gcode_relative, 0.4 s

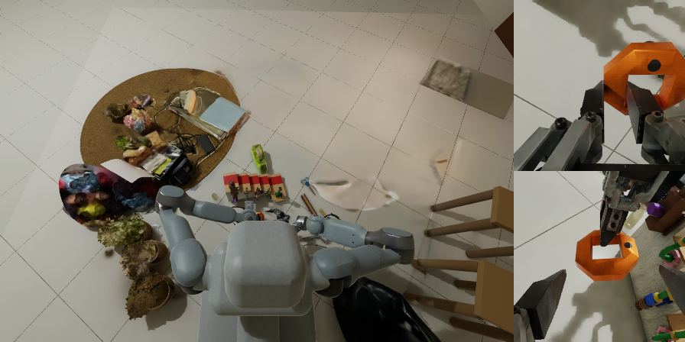R 269 -51 230, 22 82 -53, 88 7 47, 81. L 274 19 200, 22 -11 -97, 2 -99 12, 18. Camera 27 25 1453, 41 -1 -91, 0 -100 2

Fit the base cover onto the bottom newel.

T1 G91 G1 X0.1 Y1.6 Z0.0 A0.0 B0.0 C0.0 S81.3
T2 G91 G1 X0.1 Y-1.5 Z-0.3 A-0.2 B-0.1 C0.0 S0.0
